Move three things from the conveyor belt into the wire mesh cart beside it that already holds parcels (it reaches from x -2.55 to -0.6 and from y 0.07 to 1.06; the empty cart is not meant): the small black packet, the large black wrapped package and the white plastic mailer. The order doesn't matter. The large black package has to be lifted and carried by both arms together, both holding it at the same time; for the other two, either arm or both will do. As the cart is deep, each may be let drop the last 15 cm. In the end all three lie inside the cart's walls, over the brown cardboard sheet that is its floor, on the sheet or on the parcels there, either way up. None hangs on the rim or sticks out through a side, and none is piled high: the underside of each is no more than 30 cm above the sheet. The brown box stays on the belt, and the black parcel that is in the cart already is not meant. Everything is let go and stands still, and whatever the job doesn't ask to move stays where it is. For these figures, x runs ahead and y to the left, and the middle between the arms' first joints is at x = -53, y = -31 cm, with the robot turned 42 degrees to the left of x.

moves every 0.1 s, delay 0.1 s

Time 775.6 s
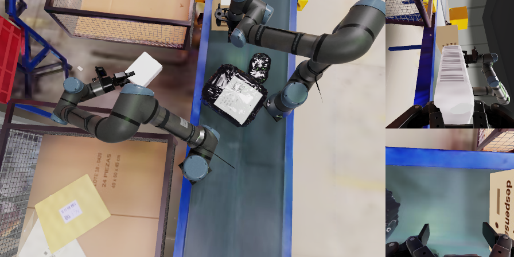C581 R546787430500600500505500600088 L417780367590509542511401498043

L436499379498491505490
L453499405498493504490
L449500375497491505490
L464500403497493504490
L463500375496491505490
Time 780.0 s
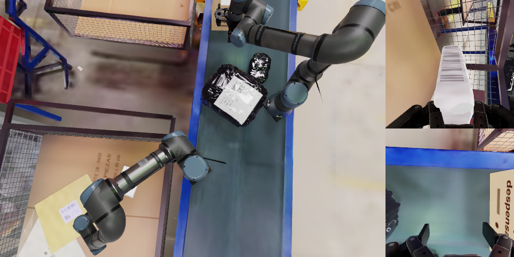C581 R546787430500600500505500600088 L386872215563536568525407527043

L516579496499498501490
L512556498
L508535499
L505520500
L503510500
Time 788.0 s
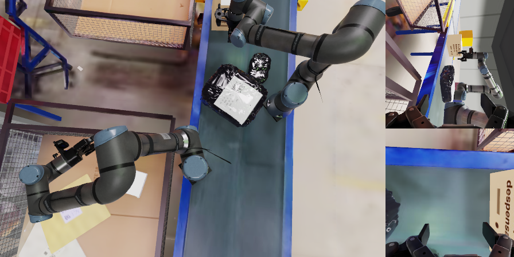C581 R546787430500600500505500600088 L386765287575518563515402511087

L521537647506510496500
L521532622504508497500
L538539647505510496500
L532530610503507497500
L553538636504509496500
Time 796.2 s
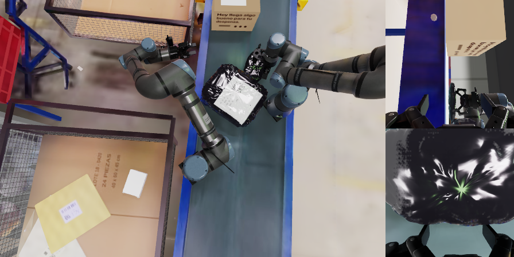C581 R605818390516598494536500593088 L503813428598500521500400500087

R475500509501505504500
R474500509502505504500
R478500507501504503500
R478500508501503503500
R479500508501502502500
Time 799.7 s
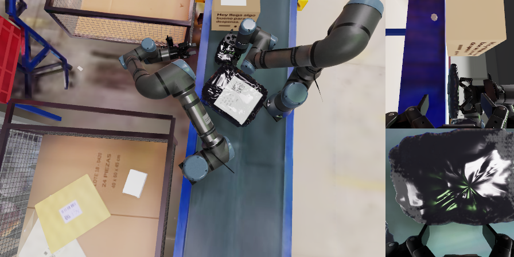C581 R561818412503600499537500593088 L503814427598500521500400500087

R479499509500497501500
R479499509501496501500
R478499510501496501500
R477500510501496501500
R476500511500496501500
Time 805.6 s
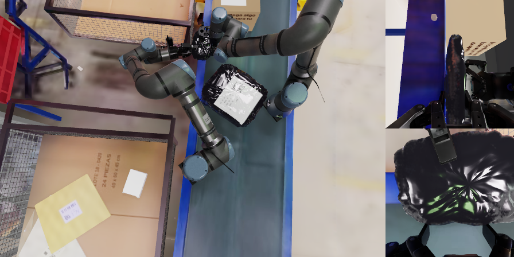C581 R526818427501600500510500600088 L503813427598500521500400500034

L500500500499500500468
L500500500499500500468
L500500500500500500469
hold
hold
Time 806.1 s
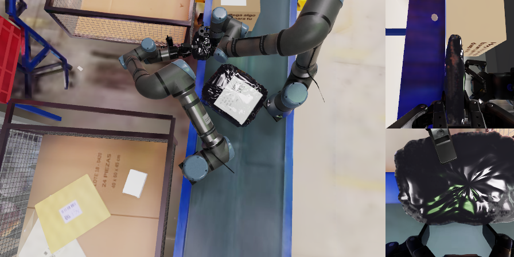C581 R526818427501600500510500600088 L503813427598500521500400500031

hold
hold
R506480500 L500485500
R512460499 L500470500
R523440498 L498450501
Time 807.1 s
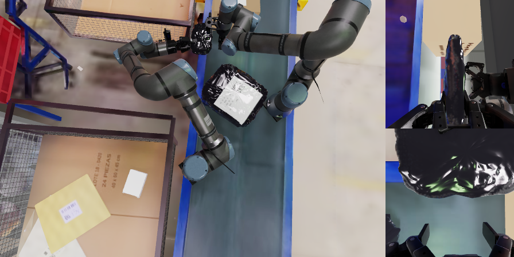C581 R537795426501600500510500599088 L500793427598500521500400500031

R518467498 L489467494
R511481499 L493481497
R505490500 L496490498
R503495500 L498495499
R501497500 L498497500
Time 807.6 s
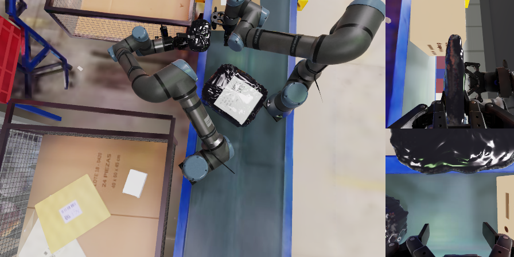C581 R541787425501600500510500599088 L498785426598500521500400500031

hold
hold
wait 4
L496501498
L481500493
L459498484500498501490
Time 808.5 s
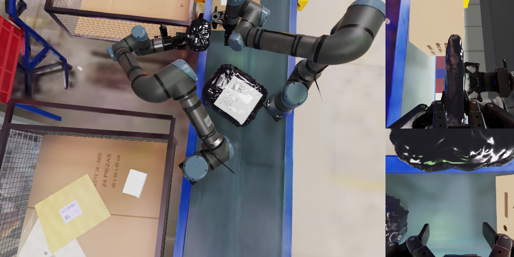C581 R541787425501600500510500600088 L497784425598500521500400500031

L431496472501496501490
L404494457502494502490
L379492439502492503490
L401494448502493503490
L388493432502492504490
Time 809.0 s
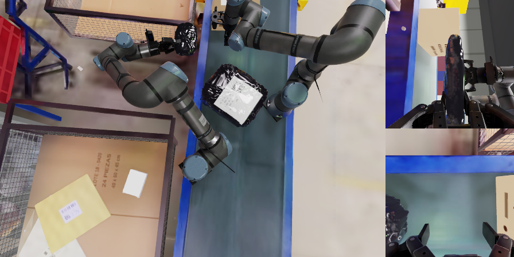C581 R541787425501600500510500600088 L471783415596501527502400498031

L377493413502491505490
L400495427501492504490
L387495405501491505490
L418496427500493503490
L405496401500491505490
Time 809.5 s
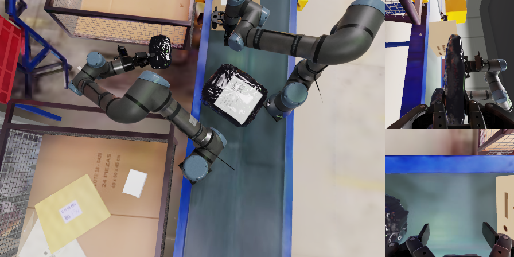C581 R541787425501600500510500600088 L441781395594505534506400497031

L429497422500493504490
L415497393500491505490
L436498415500493504490
L425498385499491505490
L445499410499493504490
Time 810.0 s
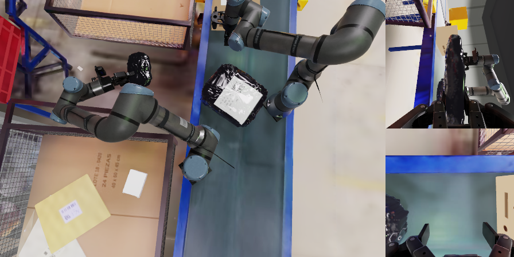C581 R541787425501600500510500600088 L416780368590509542511401498031

L437499378498491505490
L454500405498493504490
L450500374497491505490
L464500403497493504490
L464501374496491505490
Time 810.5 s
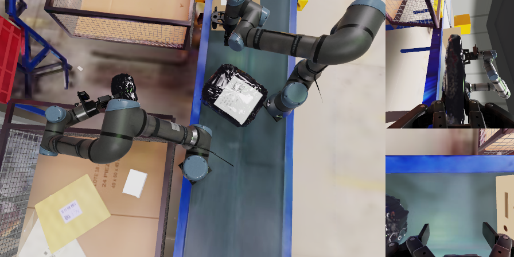C581 R541787425501600500510500600088 L396780332586515550516401501031

L475501403497493504490
L477501377495491504490
L483502358494490504490
L489502382495492503490
L496502370494490504490
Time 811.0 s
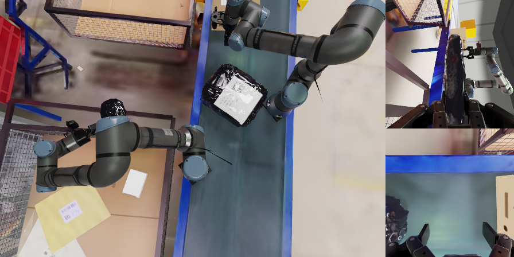C581 R541787425501600500510500600088 L388780296580521556520402507031

L505502367494490504490
L507502396495492503490
L514502394494492502490
L519502399494492502490
L522502403494492501490
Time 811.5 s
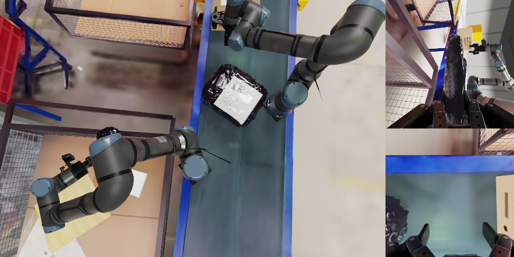C581 R541787425501600500510500600088 L389781261574527562523404515031

L523501415495493501490
L519501436496495501490
L514501459497497501490
L509500477
L505500488
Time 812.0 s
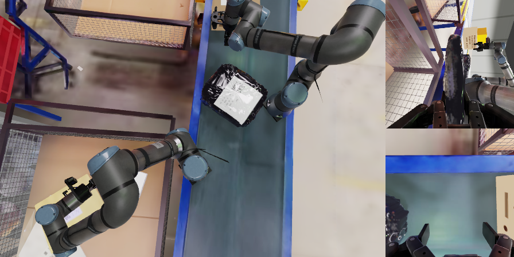C581 R541787425501600500510500600088 L394781240570531565523405521031

L503500495
L501500498
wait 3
L498508497
L492529488500499500490
L485560476500498500490
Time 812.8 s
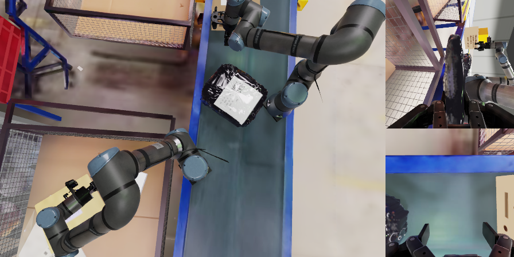C581 R541787425501600500510500600088 L394782239569532565523405521031

L479599463499497501490
L477635452499496502490
L482615460499497502490
L487637458498497502490
L493603470
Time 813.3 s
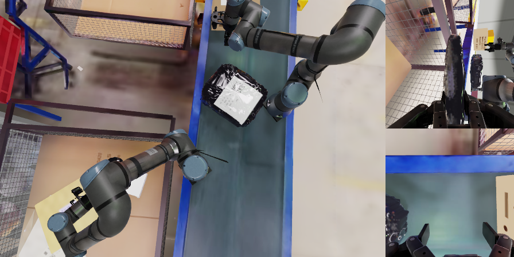C581 R541787425501600500510500600088 L388813227567533567524406523030

L498627468498497501490
L505647468498497502490
L506622475499497501490
L513633477499497501490
L518632482499497501490
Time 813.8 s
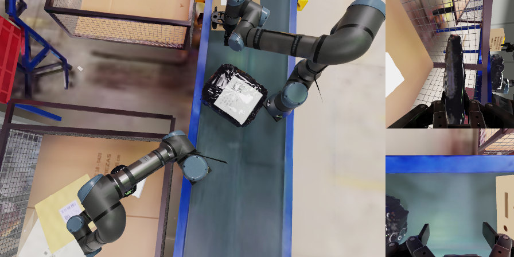C581 R541787425501600500510500600088 L388851218564536568524407526030

L516603487
L518596491499498501490
L516573495
L512551497
L508532499
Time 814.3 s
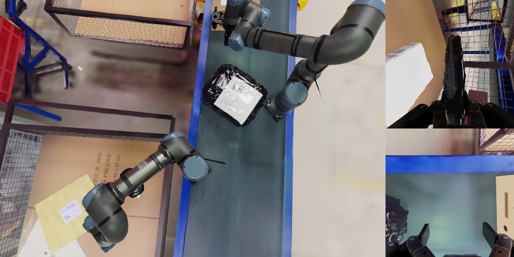C581 R541787425501600500510500600088 L393878214563537569525407527030

L504518500
L502510501
L501506501
L501503501
hold
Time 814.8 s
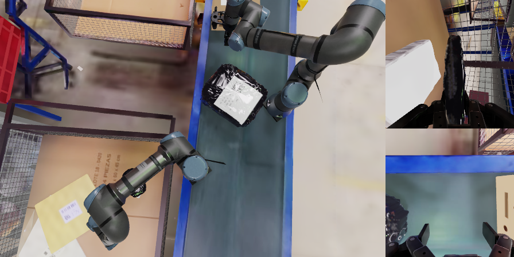C581 R541787425501600500510500600088 L394884214562537569525407528030

hold
hold
hold
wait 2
L500499500500500500540
L500499500500500500540
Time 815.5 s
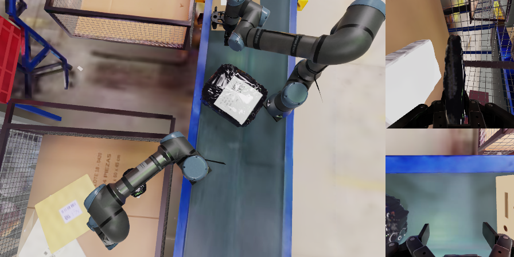C581 R541787425501600500510500600088 L394885214562537569525407527030

L499499500500500500540
L499499499500500500540
L499499499500500501540
L499500499499500501534
L499500499499500501519
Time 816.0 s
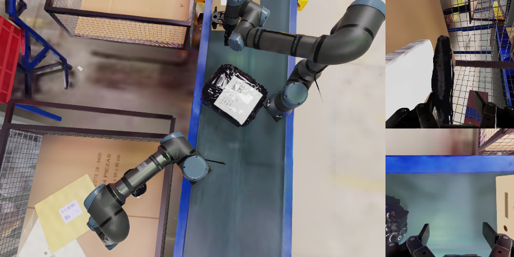C581 R541787425501600500510500600088 L394884214562537569525407527070

L500501500500500500517
L500501500500500500512
hold
hold
hold
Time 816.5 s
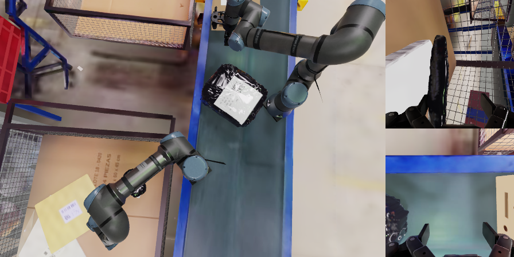C581 R541787425501600500510500600088 L394884214562538569525407528087

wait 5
L487486485
L473472470
L466452464
L463436462
L470421474
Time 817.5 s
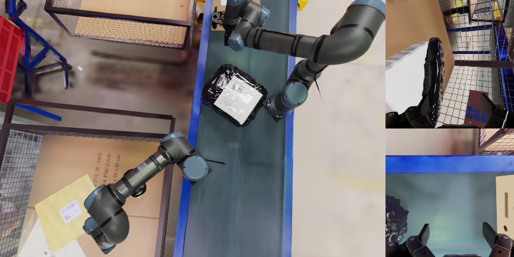C581 R541787425501600500510500600088 L388878208562537569525407527087

L478434482
L485427492
L490422499
L491413504
L494430505
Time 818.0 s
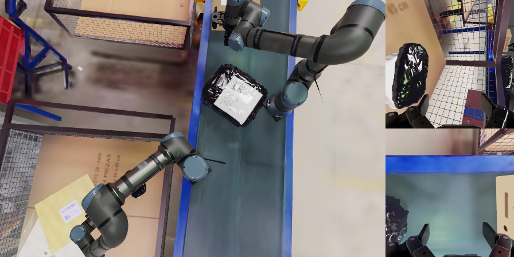C581 R541787425501600500510500600088 L383858204562537569525407527087

L494426506
L494422507
L494413507
L495430506
L495425506
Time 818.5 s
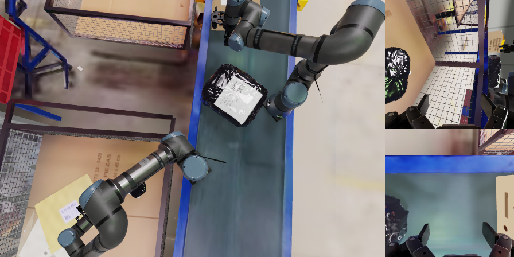C581 R541787425501600500510500600088 L381832206562537569525407527087

L496423512498500502500
L497416517496500504500
L502417532492500510500
L503436528492500510500
L508441539489500514500
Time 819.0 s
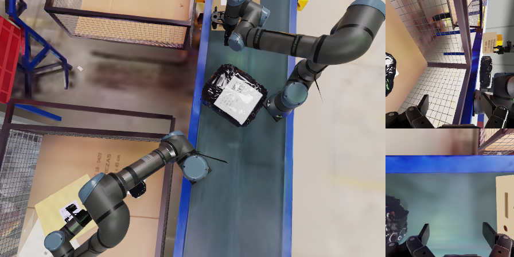C581 R541787425501600500510500600088 L380809211561542567529409531087

L511445547486501518500
L514442557483501522500
L515440563481501525500
L513453550485501520500
L513453552484501520500
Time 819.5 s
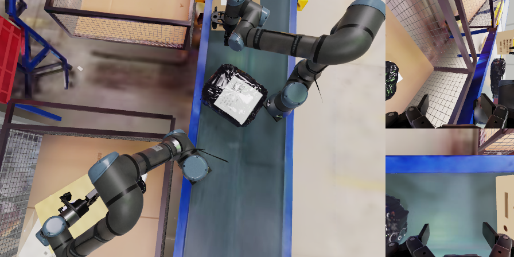C581 R541787425501600500510500600088 L383794224552561560544421542087

L514451554483501521500
L515446560482501523500
L516441565480501525500
L513454551485501520500
L513453552484501521500
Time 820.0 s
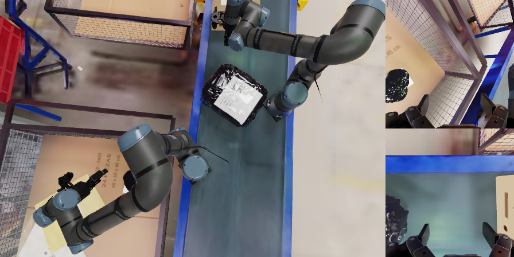C581 R541787425501600500510500600088 L388779241536581547561442554087

L513451554484501521500
L514445559482501523500
L516440564480502525500
L513453550485501520500
L514452552484501521500
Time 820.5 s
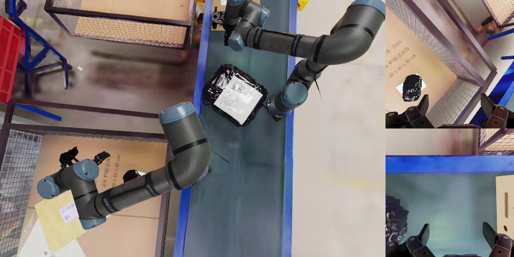C581 R541787425501600500510500600088 L392763258517594531572467561087

L514450553484501522500
L515444559482501524500
L512455547486501519500
L509467533490501514500
L506481519495500508500
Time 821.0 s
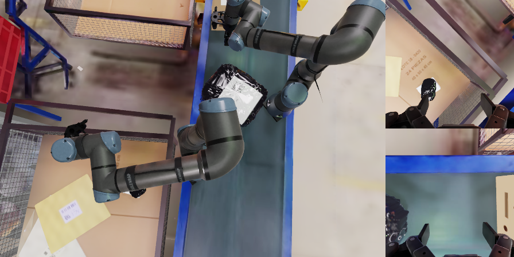C581 R541787425501600500510500600088 L396748275494599513577496563087

L503490510497500504500
L502495505
L501497502
hold
hold
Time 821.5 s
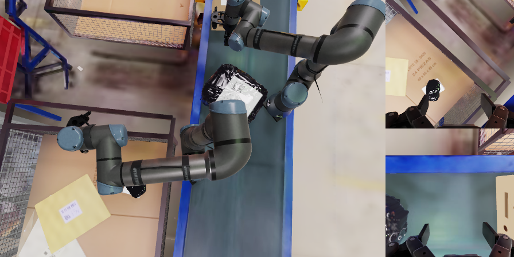C581 R541787425501600500510500600088 L397745277491599511577500563087

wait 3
L501501503500501500500
L506503512500503500500
L514507526500507500500
L525512544500511500500
L539517561500516500500
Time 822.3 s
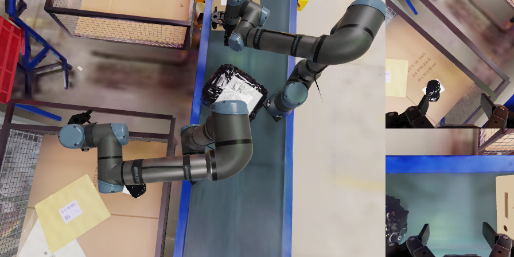C581 R541787425501600500510500600088 L399746281491599511580501561087

L553521575500520500500
L569525585500524500500
L585529591500528499500
L570523571500522499500
L582526570500525499500
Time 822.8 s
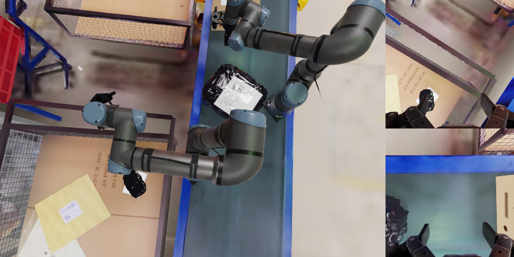C581 R541787425501600500510500600088 L417752305494599513591500540087

L596529568500527500500
L615534568500532500500
L595528552500526500500
L607531546500528500500
L616533537500529500500
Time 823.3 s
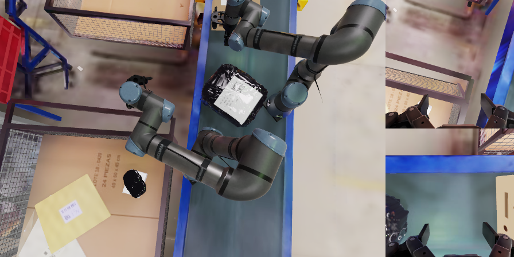C581 R541787425501600500510500600088 L446761324498599514599500513087

L594527526500523500500
L606530519500526500500
L614533510500529500500
L625537501500532500500
L600530497500526500500
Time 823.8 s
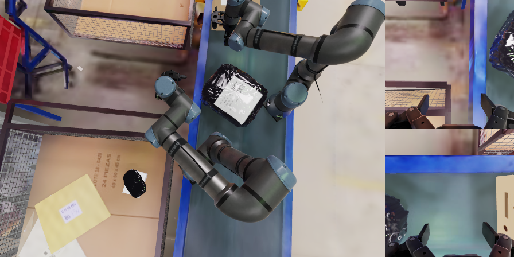C581 R541787425501600500510500600088 L475769330501599514599500488087

L600531488500526500500
L597531479499526500500
L598532472499527500500
L594533465499527500500
L585531462500525500500
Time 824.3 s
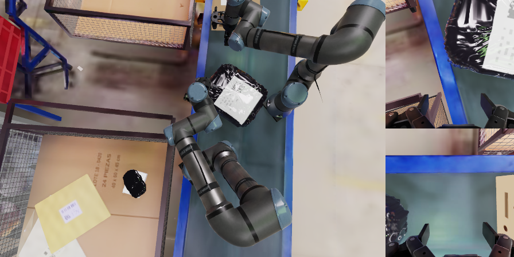C581 R541787425501600500510500600088 L510779326506599513590500457087

L571527463500522500500
L556522467500518500500
L540516475500513500500
L525511483500508500500
L514507490500505500500
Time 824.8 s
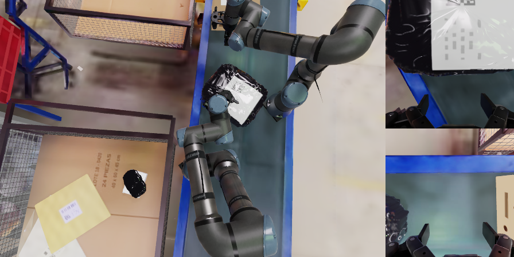C581 R541787425501600500510500600088 L528786316508599512580501440087

L507504494
L504503497
L502502498
L501501499
hold
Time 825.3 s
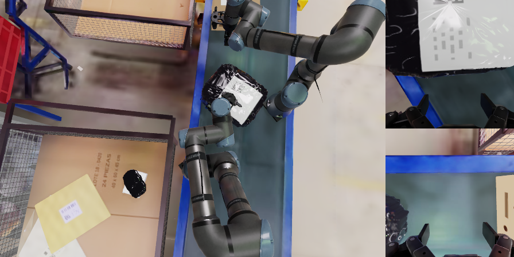C581 R541787425501600500510500600088 L529787315508599512579501439087

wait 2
L500506501
L500512502
L500517503
L499521504499499499500
L499523504
L499524504
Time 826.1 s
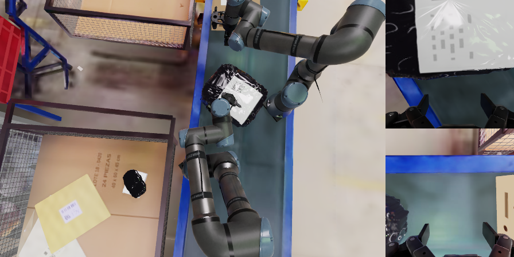C581 R541787425501600500510500600088 L529790315508599511579500439087

L499524504
L499519503
L501518505
L502518507
L504519509
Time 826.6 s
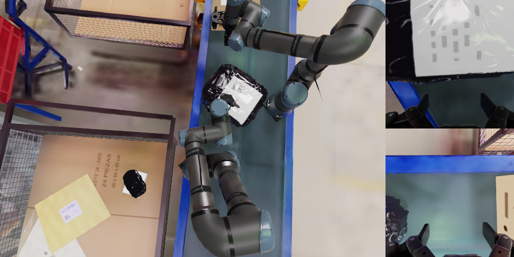C581 R541787425501600500510500600088 L529797316509599511579500439087

L505520510
L505520511
L505520511
L503516509
L504512510501500499500
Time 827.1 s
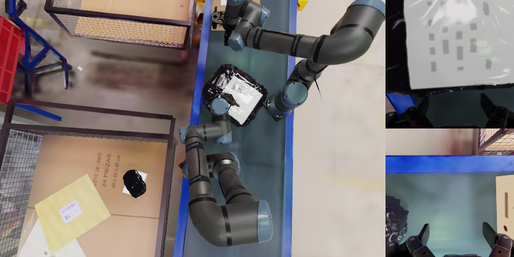C581 R541787425501600500510500600088 L531803319509599511579500439087

L506507511502500498500
L507504513504500497500
L508502513504500497500
L507501513504500497500
L507500512504500497500
